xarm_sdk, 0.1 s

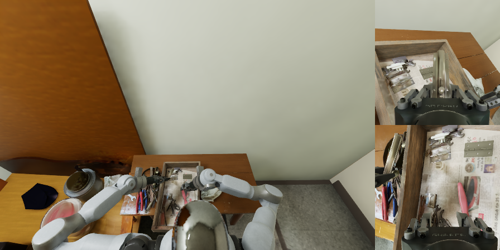R 357 64 146, 11 49 -87, 8 -87 -48, 46. L 429 178 181, 39 -72 -58, -48 -69 54, 32. Camera -60 22 1208, 70 1 -71, -1 -100 -2
right.set_servo_cartesian([356.8, 63.6, 145.5, -151.0, -7.8, 1.0])
right.set_gripper_position(387)
left.set_servo_cartesian([428.9, 177.8, 181.4, 137.1, -38.0, -5.3])
left.set_gripper_position(267)

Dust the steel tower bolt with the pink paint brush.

right.set_servo_cartesian([345.3, 58.9, 138.2, -159.5, -9.0, 5.7])
right.set_gripper_position(394)
left.set_servo_cartesian([426.4, 179.8, 177.0, 146.4, -41.3, -15.3])
left.set_gripper_position(0)
